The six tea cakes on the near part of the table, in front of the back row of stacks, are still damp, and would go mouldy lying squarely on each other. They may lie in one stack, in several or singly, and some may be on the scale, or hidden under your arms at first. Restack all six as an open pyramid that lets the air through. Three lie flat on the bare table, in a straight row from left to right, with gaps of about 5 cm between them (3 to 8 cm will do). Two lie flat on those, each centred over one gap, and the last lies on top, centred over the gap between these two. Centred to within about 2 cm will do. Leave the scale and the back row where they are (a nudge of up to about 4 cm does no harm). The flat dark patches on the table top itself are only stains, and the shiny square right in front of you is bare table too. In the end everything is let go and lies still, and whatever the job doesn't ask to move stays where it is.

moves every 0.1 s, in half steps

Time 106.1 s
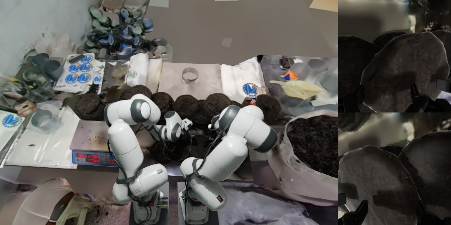C558 R573823377453588499586546476079e577659330 L544823382543589483589455490076e458674356

R524484495500496498500 L480476501494502500500
R522448491 L480444499494504502500
R519418489 L484414495496504502500
R525388485 L475388491496504504500
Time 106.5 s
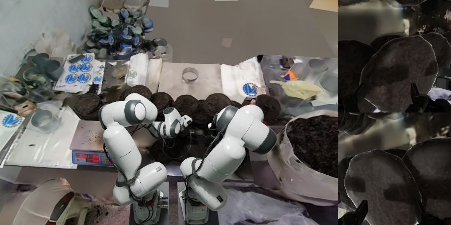C558 R575815379452588500585547477079e573656326 L543813384545588482588453490076e453669351

R533370476 L461374486496502506500
R548380467496496496500 L441386485494500508500
R560398461496496494500 L427404488494500508500
R558442461496498496500 L435444492496498506500
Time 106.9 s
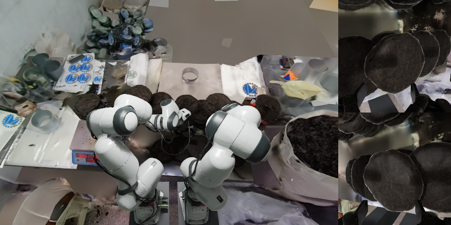C558 R579795378453588500586546479079e561648316 L537796384542589482589455490076e449658336

R550478465 L452472495
R542506470 L472490496
R533518476494498500500 L490496497
R527520480494496500500 L502494500496502494500
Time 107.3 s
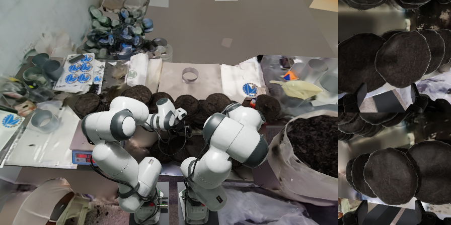C558 R583791376454589500586545478079e559646313 L531794383541590482590457490076e448655330

R523520483496496500500 L506492502496502494500
R523520485 L508492504e506498500
R523520485 L508492506e506498500
R523520485 L506492506
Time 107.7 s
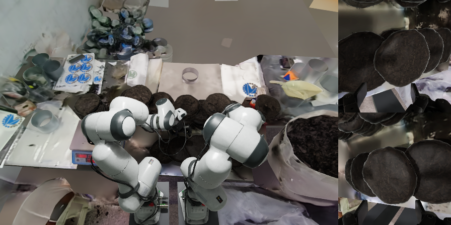C558 R584792375454589500587545478079e559646313 L531794383542589481589456490076e448655330

R519518489 L504492508
R514516495 L505494510
R508512502 L502496508
R504506506 L502498506
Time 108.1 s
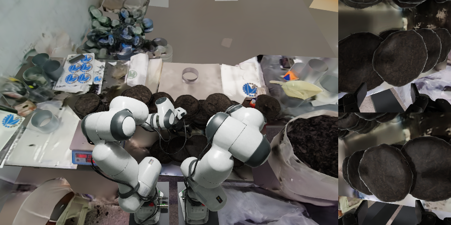C558 R586794374453588498586545477079e561647314 L531793384543588480589454491076e448655330

R502502506
hold
hold
R498496498
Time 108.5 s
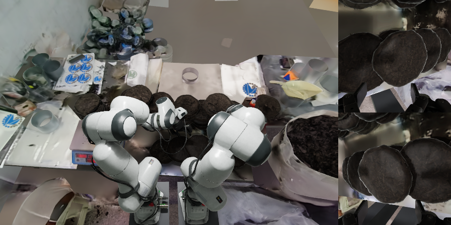C558 R586794374453588498586545478079e562648315 L532793384543588480589455490076e448655330

R498496498
R498496498
R498496498
R498496498
R498496498
R498496498
R498496498
R498496498
R498498498
R498498498
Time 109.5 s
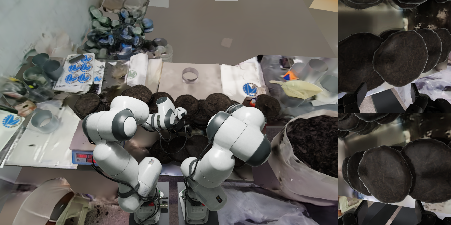C558 R586794374453588498587545478079e562648315 L531793384542588480589455490076e449655330

R496498496
R496500496
hold
hold
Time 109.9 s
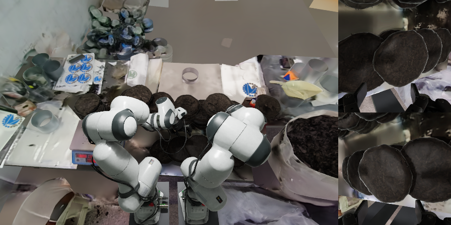C558 R586794374453588498587545478079e562647314 L531793384542588480589455490076e449655330

hold
hold
hold
hold
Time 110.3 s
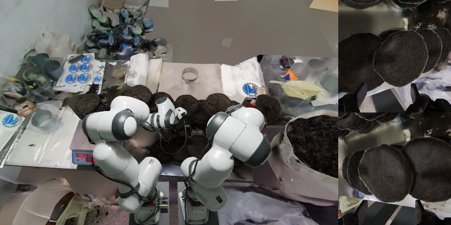C558 R586794374453588498587545478079e561647314 L531793384542588480589455490076e449655330

hold
hold
hold
hold
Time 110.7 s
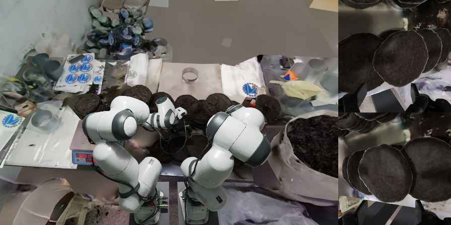C558 R586794374453588498587545478079e561647314 L531793384542588480589455490076e449655330

hold
hold
hold
hold
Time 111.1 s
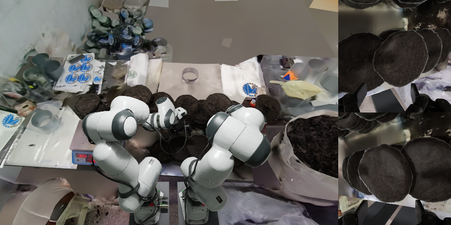C558 R586794374453588498587545478079e561647314 L531793384542588480589455490076e449655330

done
